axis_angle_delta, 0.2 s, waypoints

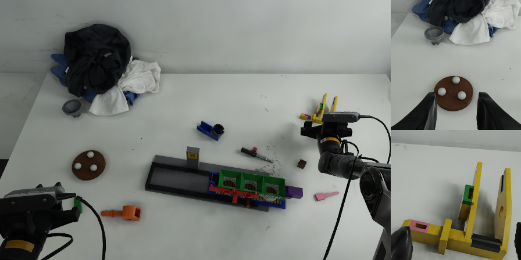R 557 -394 61, 91 -23 -35, -17 -97 19, 71. L 234 318 255, 91 12 -40, 12 -99 -4, 29. Camera 18 25 774, 57 0 -82, 0 -100 0

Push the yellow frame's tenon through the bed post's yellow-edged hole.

right position: 1.8 -2.0 0.1; rotation: 0.49 -0.76 -0.42 13.0; gripper: 7.2
left position: 0.0 0.0 0.0; rotation: 0.90 -0.21 0.38 0.1; gripper: 3.0
